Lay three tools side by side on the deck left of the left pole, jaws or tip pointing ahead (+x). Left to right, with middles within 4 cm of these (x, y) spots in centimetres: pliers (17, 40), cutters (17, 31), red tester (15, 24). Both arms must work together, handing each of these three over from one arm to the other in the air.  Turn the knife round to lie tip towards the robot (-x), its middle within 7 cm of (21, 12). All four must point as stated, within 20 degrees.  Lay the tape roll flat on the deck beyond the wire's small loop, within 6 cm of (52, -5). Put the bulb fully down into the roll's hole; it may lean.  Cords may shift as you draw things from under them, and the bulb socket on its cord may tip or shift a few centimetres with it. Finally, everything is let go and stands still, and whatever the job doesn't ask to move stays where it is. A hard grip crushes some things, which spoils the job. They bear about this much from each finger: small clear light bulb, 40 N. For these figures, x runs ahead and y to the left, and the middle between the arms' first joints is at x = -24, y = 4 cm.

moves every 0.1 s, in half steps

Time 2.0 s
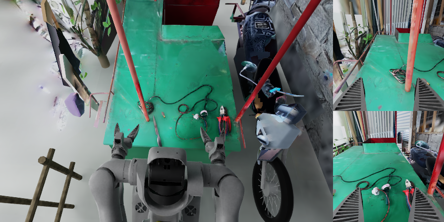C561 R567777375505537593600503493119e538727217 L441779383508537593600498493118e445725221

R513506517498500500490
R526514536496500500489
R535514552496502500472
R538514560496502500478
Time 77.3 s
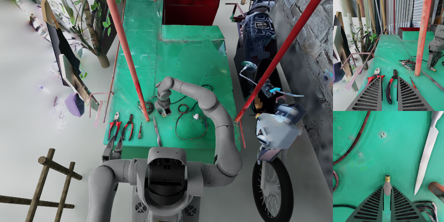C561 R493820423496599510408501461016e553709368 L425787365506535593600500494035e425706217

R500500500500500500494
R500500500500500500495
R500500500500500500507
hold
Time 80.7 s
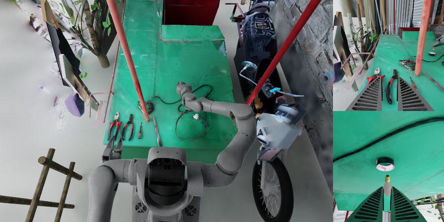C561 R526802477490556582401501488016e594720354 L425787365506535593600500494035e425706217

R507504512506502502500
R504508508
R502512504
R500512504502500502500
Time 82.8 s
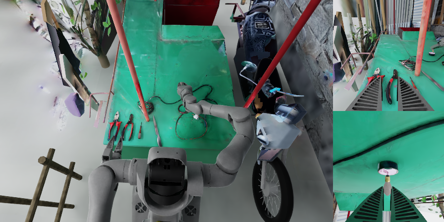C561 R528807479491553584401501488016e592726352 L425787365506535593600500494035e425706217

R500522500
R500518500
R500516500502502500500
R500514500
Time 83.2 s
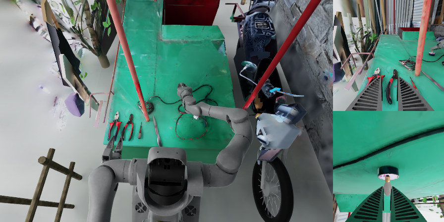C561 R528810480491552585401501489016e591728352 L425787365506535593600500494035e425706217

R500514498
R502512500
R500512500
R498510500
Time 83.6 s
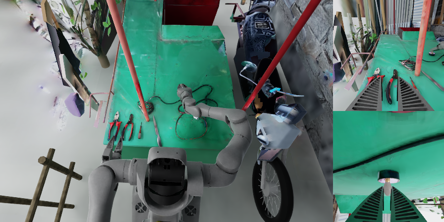C561 R528812480492552585401501490016e590730352 L425787365506535593600500494035e425706217

R498506500
hold
hold
hold
hold
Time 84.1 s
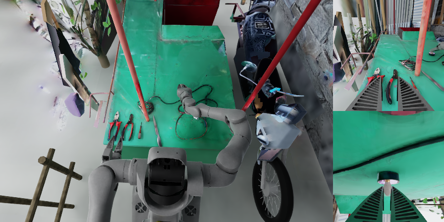C561 R528813480492552585401501490016e590730352 L425787365506535593600500494035e425706217

R500502500500500500514
R500502500500500500514
R500500500500500500508
hold
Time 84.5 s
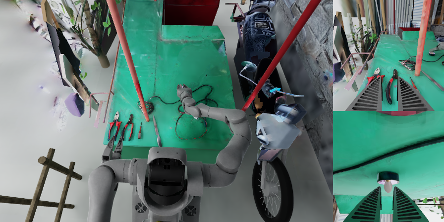C561 R528813480491552585401501489028e590730352 L425787365506535593600500494035e425706217

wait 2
R500486498
R500470496
R499442478498500500500
R496424460494500500500
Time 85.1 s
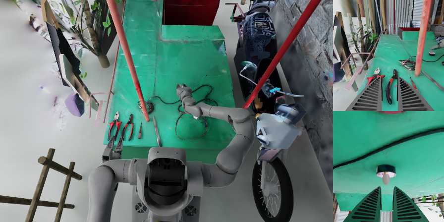C561 R527806476491553584401500489028e593726352 L425787365506535593600500494035e425706217

R487448449488498499508
R480476441482498497508
R474488437480498497500
R482488461488498499500e508492498
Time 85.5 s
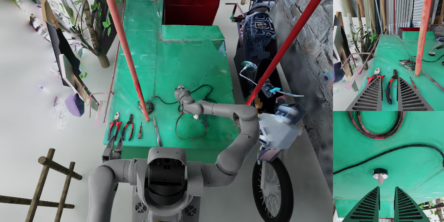C561 R523801464491563577401500488035e597719352 L425787365506535593600500494035e425706217

R482490461490498499507e506496498
R480504439482498497507
R472498432480498499500
R482488461488498499500
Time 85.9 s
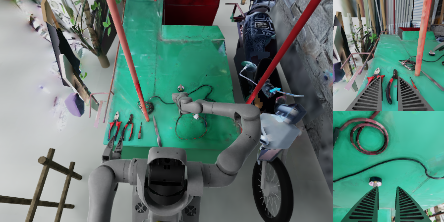C561 R519802453491571569401499487041e598717352 L425787365506535593600500494035e425706217

R481492459488498499506
R476492443484498499506
R468490434482496499500
R477490459488496499500
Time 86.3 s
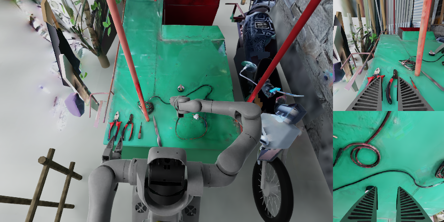C561 R514802441490579561401499486046e597714354 L425787365506535593600500494035e425706217

R479492459488496499507
R476496443484498497507
R468494436482496497500
R475492457488496499500
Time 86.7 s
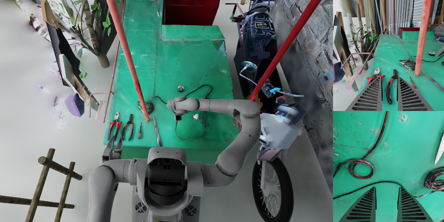C561 R510802430491586551401498485053e595712356 L425787365506535593600500494035e425706217

R477492457488498499500
R474496441484498499500
R468496434482496499500
R479496457488496499500
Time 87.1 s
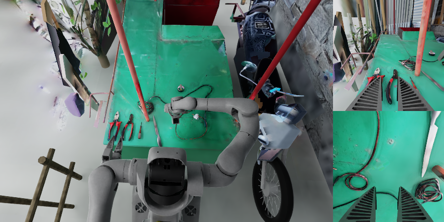C561 R506803419491591541401497485053e592711358 L425787365506535593600500494035e425706217

R477496459488496499500e483468517
R474498443482498497500e479462521
R468490444484498499500
R480494463490498499500
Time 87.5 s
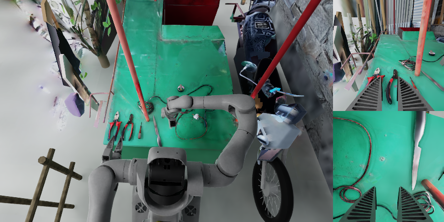C561 R501803407492595530401496484053e589706361 L425787365506535593600500494035e425706217

R479496459488498499500
R474498443484498499500e475466518
R470500436482496499500e471460520
R478492469490496499500
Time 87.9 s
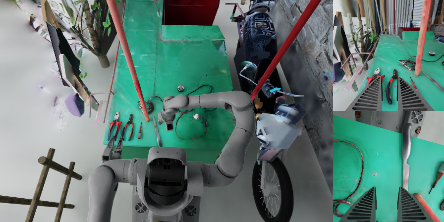C561 R496804396492598518402495483053e584702364 L425787365506535593600500494035e425706217

R480498463490498499500
R476504439484498499500
R472504432480496499500e467472514
R479502455486498499500e471462514
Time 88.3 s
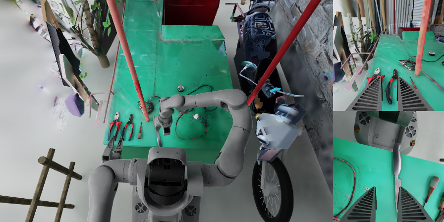C561 R492806385493600507402494483053e580700366 L425787365506535593600500494035e425706217

R480498467490496499500
R479506455488498499500
R481510451488498499500
R483510459488498499500e474486508
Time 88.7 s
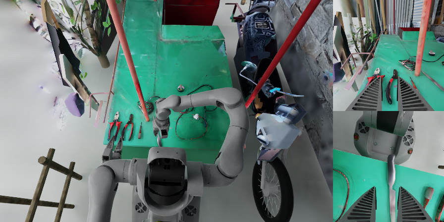C561 R489807376494600498402493482053e575699367 L425787365506535593600500494035e425706217

R484506469490498501500e474478508
R491506487
R496512494
R498514496
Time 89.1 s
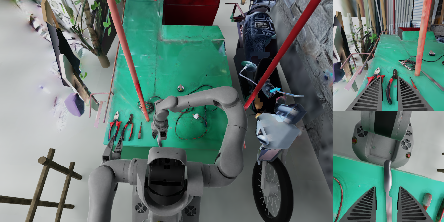C561 R487809374493600495402493482053e572697368 L425787365506535593600500494035e425706217

R498514494e486492503
R498512496498500498500e486490503
R496506502
R498508498
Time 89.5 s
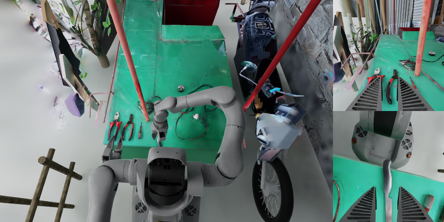C561 R487812373494600495402493482053e571697369 L425787365506535593600500494035e425706217

R500510492
R498508494
R498504498
hold
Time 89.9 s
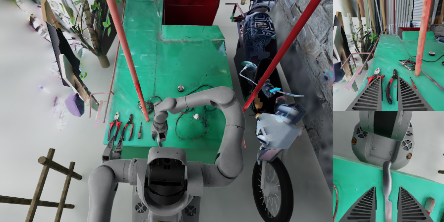C561 R487813372494600494402493482053e570698369 L425787365506535593600500494035e425706217

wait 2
R500510502498496500492
R500518504498494500492
R500518498
R500516496498496500496
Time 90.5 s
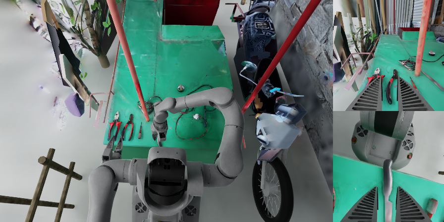C561 R487816374494600494402493479043e569699369 L425787365506535593600500494035e425706217

R500514498
R500512498
R500508496
R500508496
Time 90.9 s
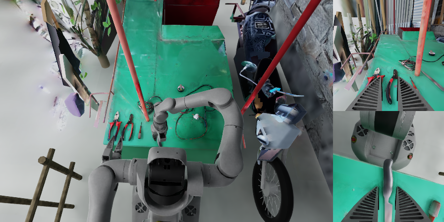C561 R486818374494600493403493479040e569701369 L425787365506535593600500494035e425706217

R500510496
R500510496
R500506498500498500460
R500502498500498500460
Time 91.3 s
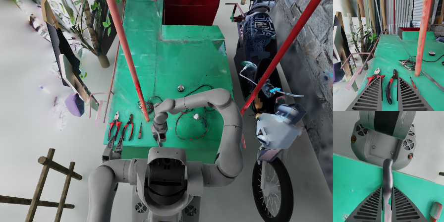C561 R486820374494600494403493478021e568702369 L425787365506535593600500494035e425706217

R500500496498498500480
R500500498498498500481
R500500498500498500481
hold
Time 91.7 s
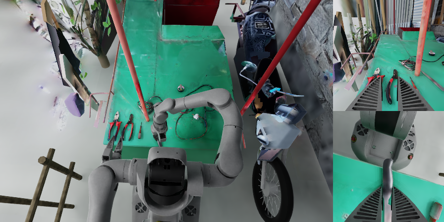C561 R486820374494600493403493478021e568701369 L425787365506535593600500494035e425706217

hold
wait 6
R502486496
R502474496
R520444503498506500490
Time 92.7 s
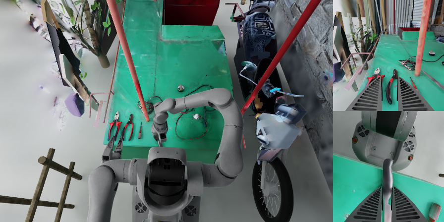C561 R488817372495600492403493478021e570700368 L425787365506535593600500494035e425706217

R536420506498512502490
R533438516498526504490
R523464523498536504490
R519478521496538504490
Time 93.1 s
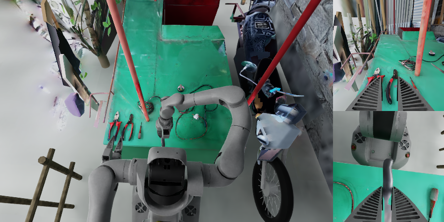C561 R494808374491599491400491497021e580694366 L425787365506535593600500494035e425706217

R517480519494538504490
R517482519494540502490
R517482519496540502490
R515480517496538504490
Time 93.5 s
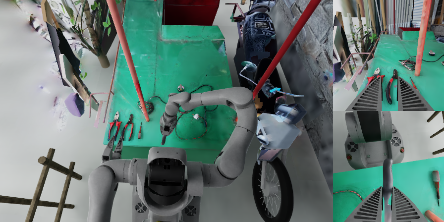C561 R498805377487599490404489525021e587694363 L425787365506535593600500494035e425706217

R515480517496538504490
R515480519496538504490
R515480519496538504490
R515480519496538504490
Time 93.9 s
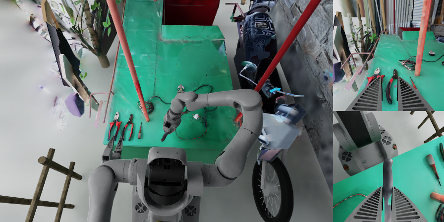C561 R501802380482598491415489551021e593693360 L425787365506535593600500494035e425706217

R513480519496538504490
R513482519494540504490
R513484519494540504490
R513486519494538504490
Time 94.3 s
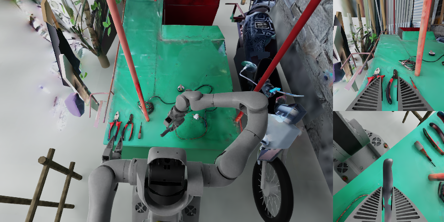C561 R504800384477597493432489573021e598694356 L425787365506535593600500494035e425706217

R511488517494538504490
R509490517494538504490
R507492516494538502490
R507492516492538502490
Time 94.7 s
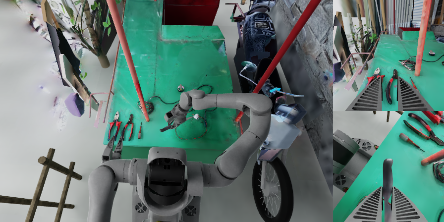C561 R506798387473596496455491589021e601696354 L425787365506535593600500494035e425706217

R507494516492538502490e506528494
R505496518492538502490e502532496
R505504510490538503490
R503504514490538501490
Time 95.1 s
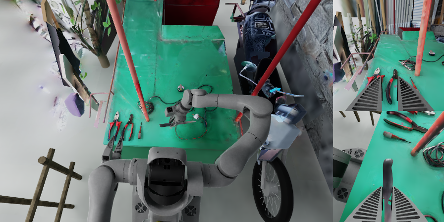C561 R507797391471596498482496598021e601700354 L425787365506535593600500494035e425706217

R503502516490538501490
R499504516490536501490
R497506516490536501490
R495506516490538501490
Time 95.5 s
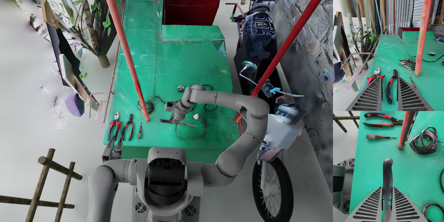C561 R506797395470595500509502600021e598705356 L425787365506535593600500494035e425706217

R495508516490538501490
R493512514488536501490
R491514513488536501490
R489514515488536501490e479510511
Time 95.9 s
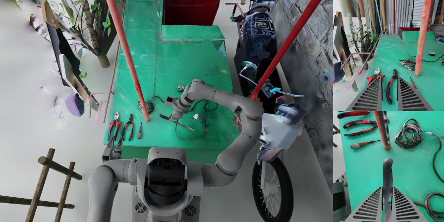C561 R505800399470595501536510593021e593712358 L425787365506535593600500494035e425706217

R489518513488536501490e483498511
R482504533492536502490
R478504531490536503490
R476508528490538503490
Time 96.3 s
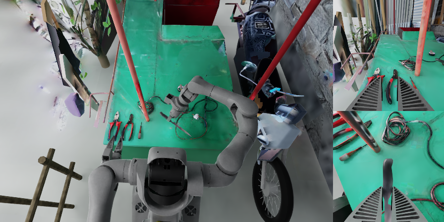C561 R503802403470595501559517579021e589713360 L425787365506535593600500494035e425706217

R476510530490538503490e487484511
R478512527490536503490e489480511
R475498544494536502490
R476504536492538502490
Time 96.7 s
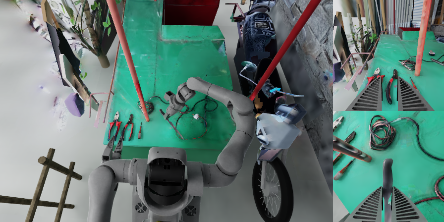C561 R499806407470595501577524559021e585712362 L425787365506535593600500494035e425706217

R478508529490538503490
R480508529490538503490
R480512529490538503490
R478514527490538503490
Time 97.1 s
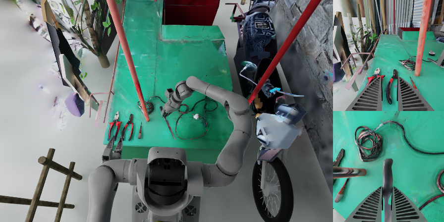C561 R496808412469595503590528534021e583713362 L425787365506535593600500494035e425706217

R480514525488538501490
R483522521490530501490
R485526517494522502490
R489524509496516502490
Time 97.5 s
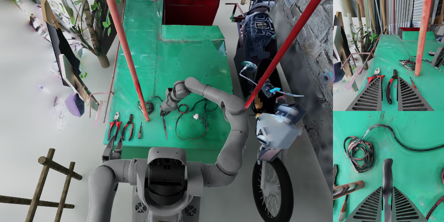C561 R493812416469595503594530515021e579716363 L425787365506535593600500494035e425706217

R490520507496514500490e492496504
R492512504496510500490e494490506
R491498515
R495502510
